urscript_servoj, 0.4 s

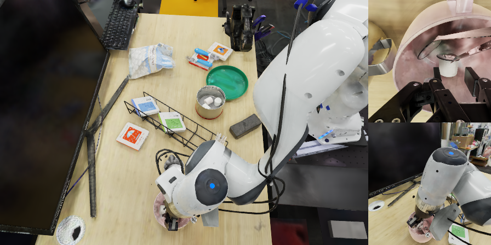R joints 28 31 6 -114 -34 160 61, 559 368 61, 31 2 -95, -4 100 1, 37. Camera 497 466 854, 3 -46 -89, -100 -8 0
servoj([0.4829, 0.5484, 0.1045, -1.9850, -0.6006, 2.7851, 1.0561])
rq_move(148)

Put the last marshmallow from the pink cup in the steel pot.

servoj([0.4921, 0.5855, 0.0882, -1.9699, -0.6169, 2.8153, 1.0687])
rq_move(150)
